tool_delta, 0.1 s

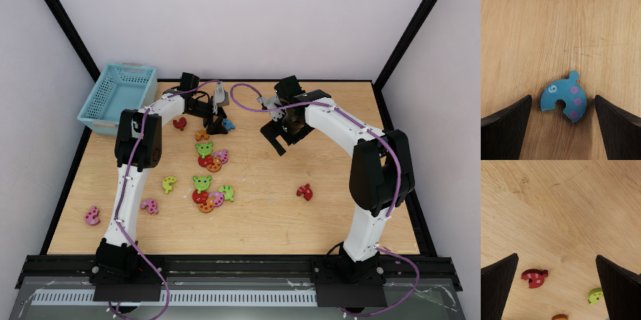R 161 745 494, -9 95 31, 77 -13 62, 89. L -54 830 642, 86 50 8, 9 0 -100, 72. Camera 849, 0 86 50, 100 0 0

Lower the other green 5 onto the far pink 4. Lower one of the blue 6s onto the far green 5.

R512513495493504502501 L500500500500500500501
